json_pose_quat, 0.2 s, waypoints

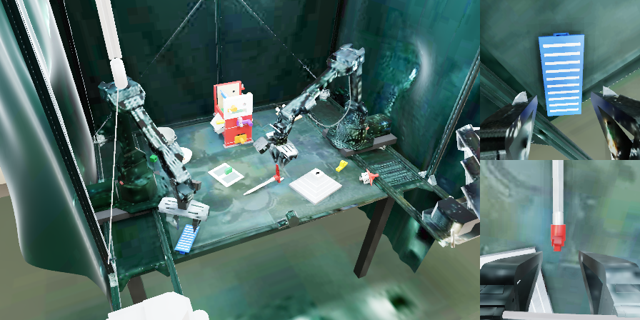R -111 -51 96, -1 8 -100, 99 11 0, 34. L -261 357 63, 0 0 -100, -58 -82 0, 54. Camera -1021 484 936, 73 -30 -62, -38 -93 0
{"right": {"position": [-0.111, -0.051, 0.096], "rotation": [0.031, -0.665, -0.746, -0.029], "gripper": 0.034}, "left": {"position": [-0.261, 0.357, 0.063], "rotation": [0.000, -0.953, 0.303, -0.001], "gripper": 0.054}}

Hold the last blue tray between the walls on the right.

{"right": {"rotation": [0.031, -0.665, -0.745, -0.029]}, "left": {"position": [-0.261, 0.357, 0.057], "rotation": [0.000, -0.953, 0.303, -0.002], "gripper": 0.055}}
